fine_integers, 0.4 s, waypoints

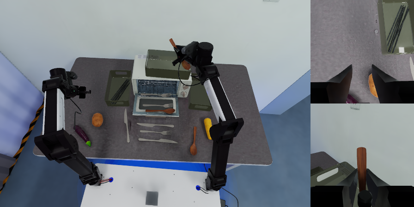R 586 -85 382, 77 62 -16, 64 -76 14, 14. L 398 418 205, 47 -1 -88, 0 -100 0, 34. Camera -90 8 939, 52 0 -85, 4 -100 2
58564,-8508,38195,-19815,-8598,-17740,1440,39751,41823,20485,30419,-48,7652,3437

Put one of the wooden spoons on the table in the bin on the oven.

62522,-7354,34195,-19386,-8780,-16519,0,39733,41926,20465,30500,-56,7657,3546
